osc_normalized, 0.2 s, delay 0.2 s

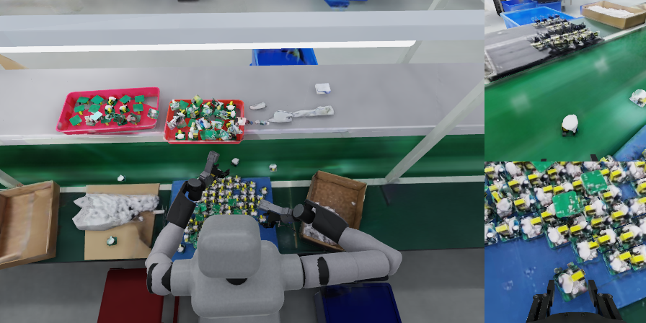R 299 -141 63, 20 53 -82, 94 -35 0, 44. L 568 61 102, 70 -45 -56, -54 -84 0, 58. Camera -124 -2 1318, 51 -3 -86, -4 -100 1

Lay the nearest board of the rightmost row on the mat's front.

[-0.154, 0.018, -0.063, -0.008, 0.002, 0.113, 1.00, 0.000, 0.000, 0.000, 0.000, 0.000, 0.000, -0.66]
